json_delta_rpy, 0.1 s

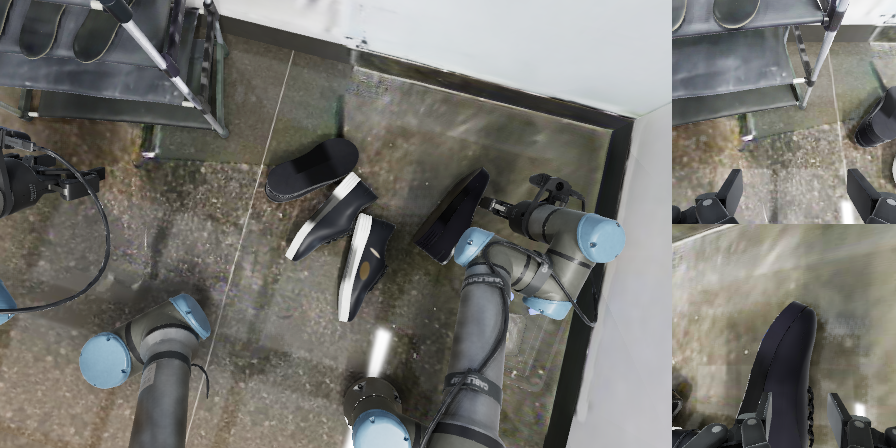R 568 -436 147, 26 28 -92, -3 -95 -30, 50. L 374 359 422, 47 -2 -88, 1 -100 3, 88. Camera 336 -112 1079, 9 3 -100, 27 -96 0

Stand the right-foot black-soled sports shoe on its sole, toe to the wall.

{"right": {"position": {"x": -3.7, "y": 0.0, "z": 0.0}, "rotation": {"roll": -0.1, "pitch": -0.6, "yaw": 1.4}}}
